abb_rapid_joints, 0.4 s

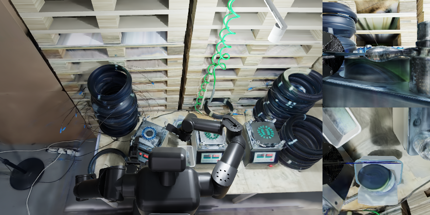R joints -83 -35 98 -104 -111 72 -59, 439 -158 229, 41 -17 -90, 78 -46 44, 1. L joints -11 53 -77 -124 -33 66 43, 402 190 265, 100 -8 0, 0 1 -100, 4. Camera -197 29 1518, 57 -1 -82, -1 -100 0
T_ROB_R: MoveAbsJ [-83.0,-35.2,97.8,-104.5,-110.6,71.7,-59.1], vmax, fine, tool0;
T_ROB_R: g_MoveTo 1.4;
T_ROB_L: MoveAbsJ [-10.6,53.0,-76.6,-124.4,-32.8,66.4,42.7], vmax, fine, tool0;
T_ROB_L: g_MoveTo 4.1;

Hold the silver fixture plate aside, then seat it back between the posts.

T_ROB_R: g_MoveTo 0.0;
T_ROB_L: MoveAbsJ [-14.1,52.0,-82.5,-124.6,-40.8,74.0,38.3], vmax, fine, tool0;
T_ROB_L: g_MoveTo 0.0;
